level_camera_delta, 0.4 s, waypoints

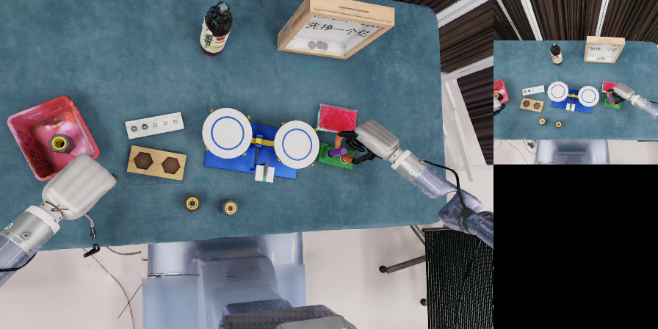R 469 816 81, -61 70 -36, -51 0 86, 17, tips -12 100 116, -26 122 138, -29 76 89, -43 78 74, -58 79 61. L -119 743 -17, 18 97 -18, 70 0 71, 0, tips 2 101 106, 25 107 138, 23 80 76, 40 82 68, 57 81 60. Camera 894, 25 97 5, 97 -25 0

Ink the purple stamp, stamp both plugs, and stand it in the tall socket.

R500512500500500500483t500499501i500499500 L500500500t500500500i500500500
